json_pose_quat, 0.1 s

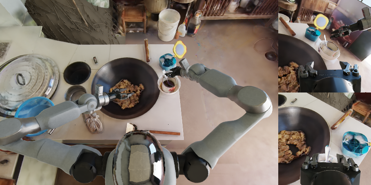R 629 -199 183, 49 42 -76, 65 -76 0, 51. L 447 72 244, 48 -72 -50, -58 -69 43, 76. Camera -12 -9 1210, 42 2 -91, 0 -100 -2
{"right": {"position": [0.629, -0.199, 0.183], "rotation": [0.117, -0.880, -0.326, -0.324], "gripper": 0.051}, "left": {"position": [0.447, 0.072, 0.244], "rotation": [0.342, 0.843, -0.198, 0.364], "gripper": 0.076}}

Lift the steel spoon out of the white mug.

{"right": {"position": [0.632, -0.196, 0.178], "rotation": [0.119, -0.880, -0.327, -0.324]}, "left": {"position": [0.448, 0.073, 0.244], "rotation": [0.342, 0.843, -0.197, 0.365], "gripper": 0.075}}
